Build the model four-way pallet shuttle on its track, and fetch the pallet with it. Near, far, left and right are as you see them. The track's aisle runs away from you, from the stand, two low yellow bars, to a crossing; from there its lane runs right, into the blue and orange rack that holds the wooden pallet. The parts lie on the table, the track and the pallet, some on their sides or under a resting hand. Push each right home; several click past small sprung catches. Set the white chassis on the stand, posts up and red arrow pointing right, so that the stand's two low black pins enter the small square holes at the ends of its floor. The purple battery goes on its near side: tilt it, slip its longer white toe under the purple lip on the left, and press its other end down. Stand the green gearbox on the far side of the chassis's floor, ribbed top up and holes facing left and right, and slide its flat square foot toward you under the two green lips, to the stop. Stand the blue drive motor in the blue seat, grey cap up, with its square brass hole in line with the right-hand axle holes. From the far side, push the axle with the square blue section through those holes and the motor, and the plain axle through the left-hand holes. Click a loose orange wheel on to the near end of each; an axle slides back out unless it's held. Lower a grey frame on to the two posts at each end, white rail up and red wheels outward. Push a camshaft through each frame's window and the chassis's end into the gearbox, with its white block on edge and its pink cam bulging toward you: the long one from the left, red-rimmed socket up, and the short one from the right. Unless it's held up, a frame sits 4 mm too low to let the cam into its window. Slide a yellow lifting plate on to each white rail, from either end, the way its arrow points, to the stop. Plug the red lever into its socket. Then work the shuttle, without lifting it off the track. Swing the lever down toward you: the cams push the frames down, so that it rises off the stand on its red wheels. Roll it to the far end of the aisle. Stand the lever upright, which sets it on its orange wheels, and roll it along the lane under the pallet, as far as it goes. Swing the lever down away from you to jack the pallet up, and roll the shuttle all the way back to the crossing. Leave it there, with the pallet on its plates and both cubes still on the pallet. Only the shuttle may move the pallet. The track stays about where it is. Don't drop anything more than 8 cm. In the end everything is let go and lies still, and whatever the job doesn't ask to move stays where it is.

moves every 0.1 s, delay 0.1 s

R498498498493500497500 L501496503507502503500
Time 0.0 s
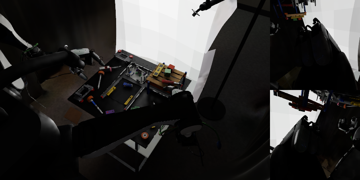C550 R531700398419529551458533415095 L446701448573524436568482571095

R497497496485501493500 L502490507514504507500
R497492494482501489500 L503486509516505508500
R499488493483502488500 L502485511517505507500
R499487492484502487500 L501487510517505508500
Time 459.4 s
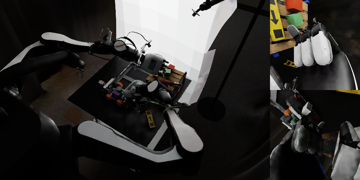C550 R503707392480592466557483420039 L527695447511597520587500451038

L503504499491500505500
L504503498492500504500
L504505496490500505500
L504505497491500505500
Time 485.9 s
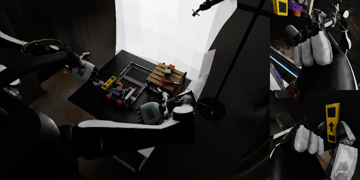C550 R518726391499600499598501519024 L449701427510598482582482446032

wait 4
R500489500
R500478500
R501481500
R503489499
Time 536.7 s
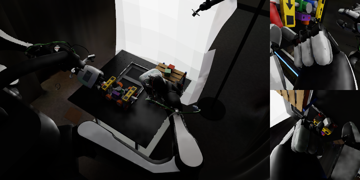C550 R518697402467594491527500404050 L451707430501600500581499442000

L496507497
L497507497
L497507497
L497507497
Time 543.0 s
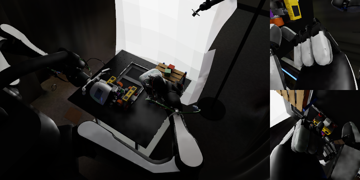C550 R518697402467594491527500404050 L474712412526596511565491425000

L499506489499499496500
L501505490502499493500
L500507489501499493500
L500506487500499493500
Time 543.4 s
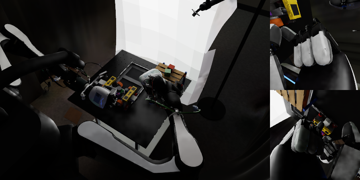C550 R518697402467594491527500404050 L475714411534593516566489426000

L501504490499500495500
L501505490499500495500
L502505491501499493500
L501508491501498493500
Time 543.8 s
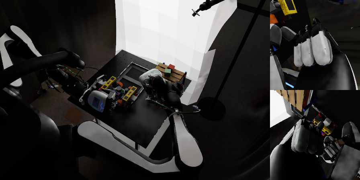C550 R518697402467594491527500404050 L475714408543588518565484426000

L501508491501499493500
L502508493500500495500
L503508495499500497500
L503508497500499497500
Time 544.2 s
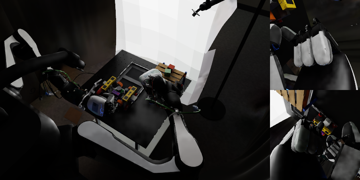C550 R518697402467594491527500404050 L476717406549585520565480426000

L502507498501499497500
L502507498
L503507499
L503507500
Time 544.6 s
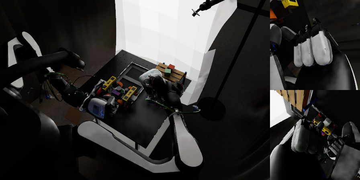C550 R518697402467594491527500404050 L477720406551583522565479427000

L502507500
L503505503
L504502505
L504501504
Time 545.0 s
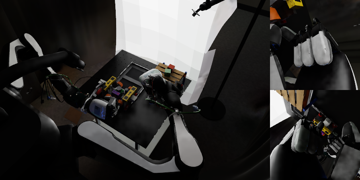C550 R518697402467594491527500404050 L477723407550584522565480427000

L504499504
L505499505
L505499506
L505498507
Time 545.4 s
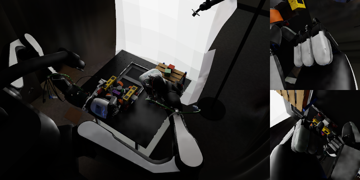C550 R518697402467594491527500404050 L479723408550584522565480427000

L505498506
L504498506
L505499506
L505499506
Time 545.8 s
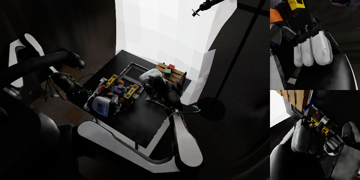C550 R518697402467594491527500404050 L480723410550584521565480427000

L504499506
L504498506
L505498507
L505498506
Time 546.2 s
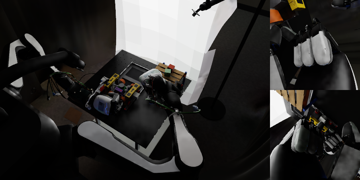C550 R518697402467594491527500404050 L482723413550584521565480427000

L505498506
L505499506
L505499506
L505499506
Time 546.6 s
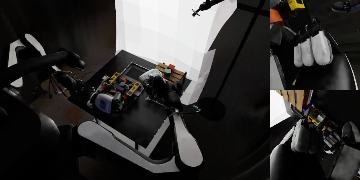C550 R518697402467594491527500404050 L483722415550584522565480427000

L505499506
L504499506
L505498506
L505498506
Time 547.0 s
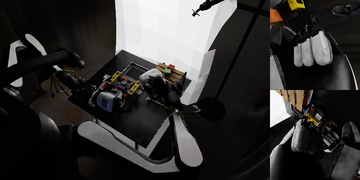C550 R518697402467594491527500404050 L485723417550584521565480427000

L505498506
L504499506
L505499506
L505499506
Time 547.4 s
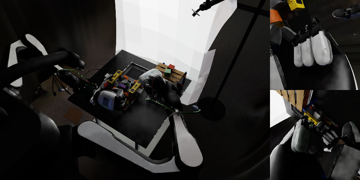C550 R518697402467594491527500404050 L486722419550584521565480427000

L505498506
L505498506
L504498506
L505498506
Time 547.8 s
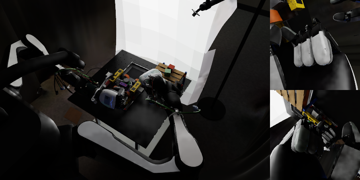C550 R518697402467594491527500404050 L488722421550584522565480427000

L505499506
L505499506
L505498506
L505498506
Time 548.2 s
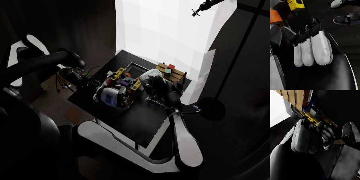C550 R518697402467594491527500404050 L489722424550584522565480427000

L505498506
L505498506
L505498506
L505498505
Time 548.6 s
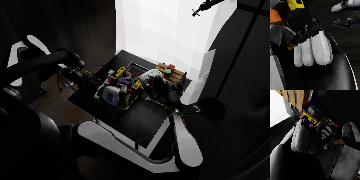C550 R518697402467594491527500404050 L491722426550584522565480427000

L503498503
L502498501
hold
hold
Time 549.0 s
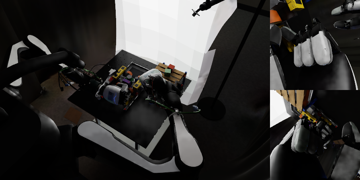C550 R518697402467594491527500404050 L491722427550584522565480427000

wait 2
L502499502
L504499505
L504499506
L504500506
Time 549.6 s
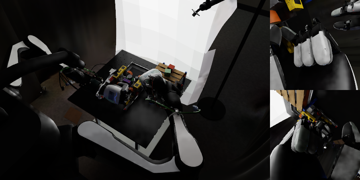C550 R518697402467594491527500404050 L492722428550584522565480427000

L504500506
L504500506
L504499506
L504499506
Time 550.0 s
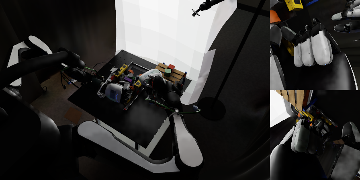C550 R518697402467594491527500404050 L494722430550584522565480427000

L504499506
L504500506
L504500507
L504500506
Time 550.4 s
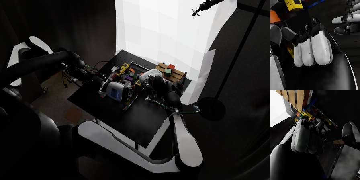C550 R518697402467594491527500404050 L495722432550584521565480427000

L504499506
L504500507
L504500506
L504499506
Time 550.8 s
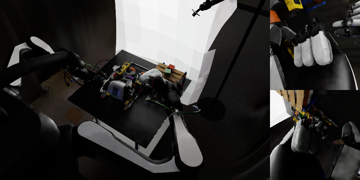C550 R518697402467594491527500404050 L497722435550584522565480427000

L504499506
L504499506
L505499506
L505500506
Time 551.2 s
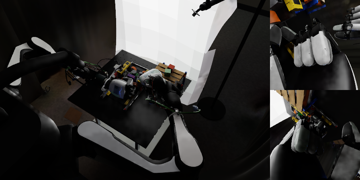C550 R518697402467594491527500404050 L498722437550584522565480427000

L504500506
L504500506
L504500506
L504499506
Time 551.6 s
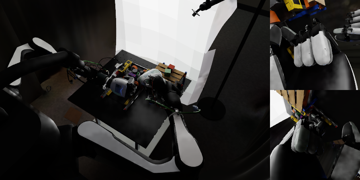C550 R518697402467594491527500404050 L500722439550584522565480427000

L504500506
L504500506
L504499506
L504499506
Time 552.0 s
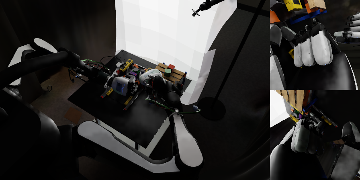C550 R518697402467594491527500404050 L501722441550584522565480427000

L504499507
L504500506
L504500506
L504500506
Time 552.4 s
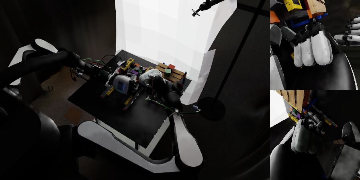C550 R518697402467594491527500404050 L503722443550584522565480427000

L504500506
L504500505
L504499505
L503500504
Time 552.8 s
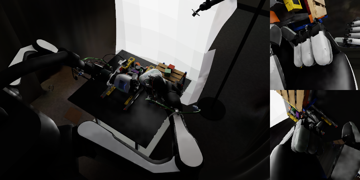C550 R518697402467594491527500404050 L504721445551584521565479427000

L503499505
L503499506
L503499506
L504499508
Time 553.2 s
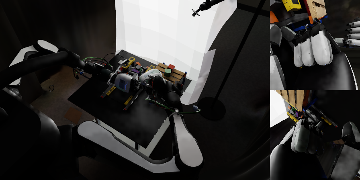C550 R518697402467594491527500404050 L505722445551584520563479426000

L500500500500500500500
L500500500
hold
L499500502
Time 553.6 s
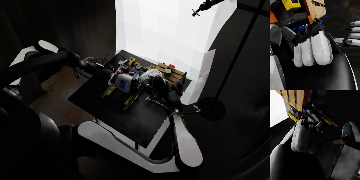C550 R518697402467594491527500404050 L505722444551584519563479425000

L499500502
L497501505
L495502507
L495502507
L496501508
L497501509
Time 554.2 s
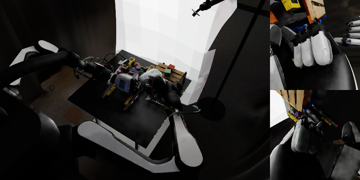C550 R518697402467594491527500404050 L505721445552583518562478425000

L498501510
L498502511
L498502512
L498502513
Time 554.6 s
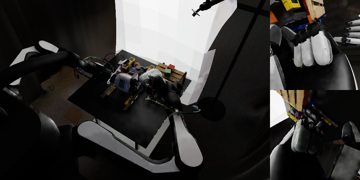C550 R518697402467594491527500404050 L505722445553583517561477424000

L498503514501497501500
L498503515501497501500
L500500500500500500500
hold
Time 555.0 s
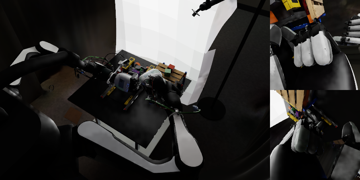C550 R518697402467594491527500404050 L505722445553583515559476423000

hold
L499500502
L499500503
L499500503
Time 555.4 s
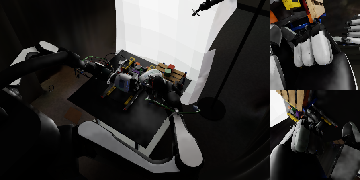C550 R518697402467594491527500404050 L505722445553583516560476424000

L499500502
L497497499
L494494497
L491491496
L491491493
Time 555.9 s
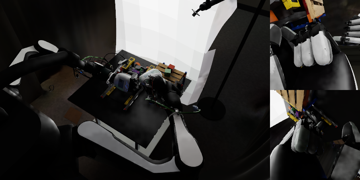C550 R518697402467594491527500404050 L503720444552583517561477424000

L483488502502497501514
L475484512505492502513
L475485516505492502511
L472488518505491503523
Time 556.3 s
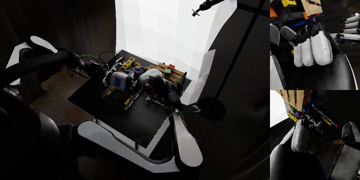C550 R518697402467594491527500404050 L497715447550583525566482427005

L469490520507489503521
L470492517506490503516
L470497517505491504515
L472499516505491503512
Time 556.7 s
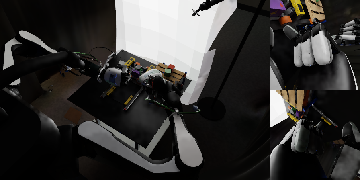C550 R518697402467594491527500404051 L487712454544581539576490435022

L475500514504492503509
L484501507501495502507
L488502505501496501506
L489503505502496501505
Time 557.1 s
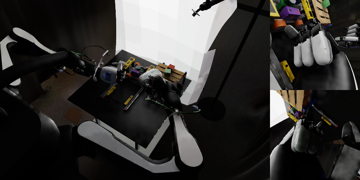C550 R518697402467594491527500404051 L480711459538580546581494442027

L489504504501497502505
L490503504501497501500
L492502504502498501500
L492503502501498501500
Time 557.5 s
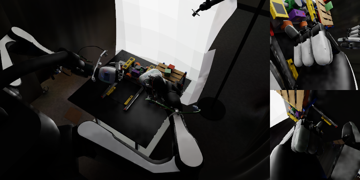C550 R518697402467594491527500404051 L477712461535579550584497445027

L493502502501498501500
L492503502500498501500
L495502501
L497502500
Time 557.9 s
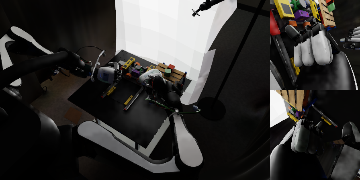C550 R518697402467594491527500404051 L475713462533579552585499448027

hold
hold
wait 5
L501502500501500500500
L503505500
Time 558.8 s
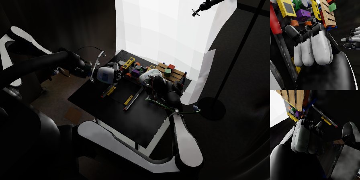C550 R518697402467594491527500404051 L474713462533579552585499448027

L503505499500500501500
L503506500
L502507502501501501500
L502505502
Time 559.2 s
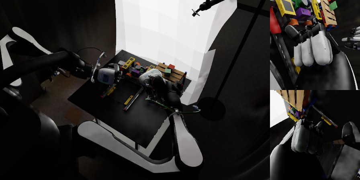C550 R518697402467594491527500404051 L475715462533579552585500447027

L502506501
L502507502
L501506502
L502506502
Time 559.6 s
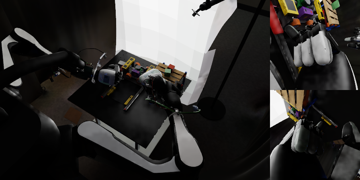C550 R518697402467594491527500404051 L476718462532579552585501447027

L502506502
L502506502
L501503501
hold
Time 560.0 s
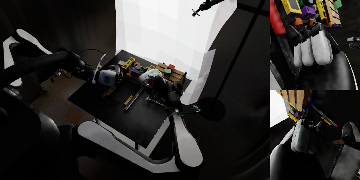C550 R518697402467594491527500404051 L476719463532579552585501447027

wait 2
L500500501500500500495
L500500501500500500495
L500500501500500500495
L500500500500500500495
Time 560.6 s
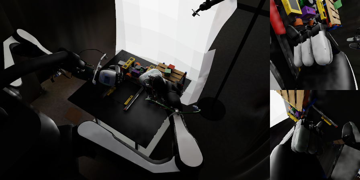C550 R518697402467594491527500404051 L476719463532579552585501447027

L500500500500500500495
L501500500500500500495
L501500500500500500495
L500500500500500500495
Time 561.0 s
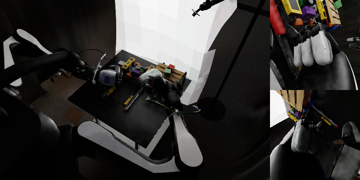C550 R518697402467594491527500404051 L476719463532579552585501447022

L500501500500500500495
L500501500500500500495
L500500500500500500495
L500500501500500500495
